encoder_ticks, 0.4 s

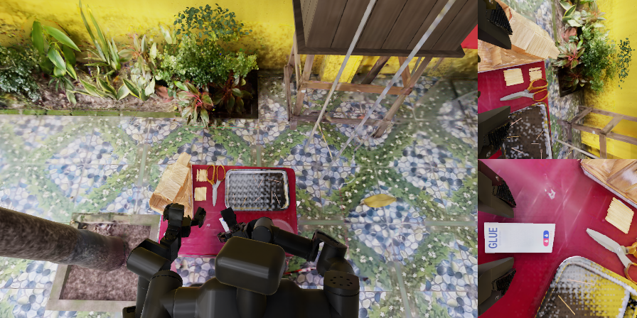R joints -36 -19 73 -100 -91 41 -66, 333 71 17, 39 21 -90, 47 -88 0, 60. L joints 20 16 19 -162 47 80 18, 376 233 245, 81 -11 -57, -14 -99 -2, 82. Camera -11 40 1398, 46 0 -89, 2 -100 1
1637,1830,2879,907,1018,2516,1294,60,2273,2231,2269,210,2577,2962,2248,82

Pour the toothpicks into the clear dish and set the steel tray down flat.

1624,1776,2840,793,933,2548,1217,82,2251,2116,2201,242,2608,2966,2394,26
